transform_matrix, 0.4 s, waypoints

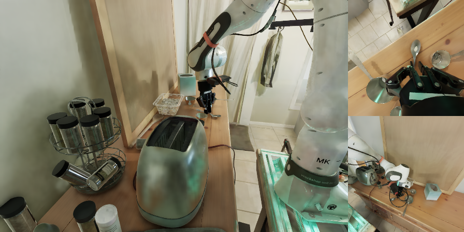R 357 -359 23, -19 13 -97, 49 87 2, 24. Camera 271 510 419, 27 -85 -44, -95 -30 -2
matrix: -0.851 0.488 -0.193 0.357 0.471 0.872 0.130 -0.359 0.231 0.019 -0.973 0.023; gripper: 0.024

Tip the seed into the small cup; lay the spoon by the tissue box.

matrix: -0.835 0.504 -0.222 0.356 0.486 0.864 0.132 -0.360 0.258 0.002 -0.966 0.016; gripper: 0.025
